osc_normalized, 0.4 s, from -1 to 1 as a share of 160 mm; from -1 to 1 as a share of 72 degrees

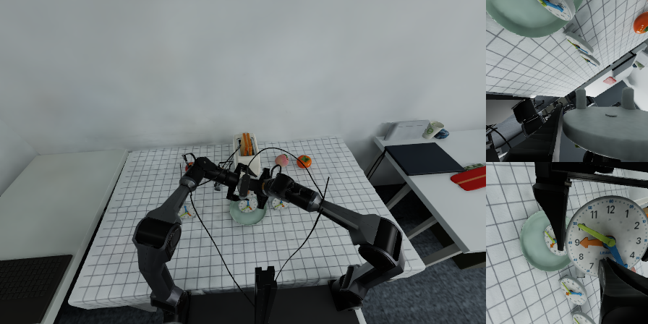R 321 -13 241, 56 22 -80, 83 -24 51, 0. L 338 13 230, -1 -79 -61, 79 -38 48, 92. Camera -112 53 874, 67 -2 -74, -6 -100 -2

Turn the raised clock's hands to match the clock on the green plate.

[0.127, 0.033, 0.086, 0.000, 0.000, 0.000, 1.00, 0.000, 0.000, 0.000, 0.000, 0.000, 0.000, -0.56]
